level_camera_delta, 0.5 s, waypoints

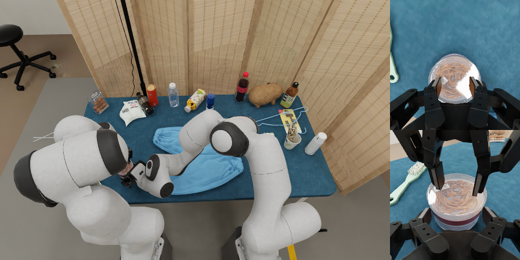R -332 1070 481, -69 53 49, 58 -1 81, 82. L -354 1025 497, 0 100 2, 78 -1 63, 46. Camera 1102, 1 82 57, 100 -1 0

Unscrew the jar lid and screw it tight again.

R492506482498498500461 L501509497498404499501
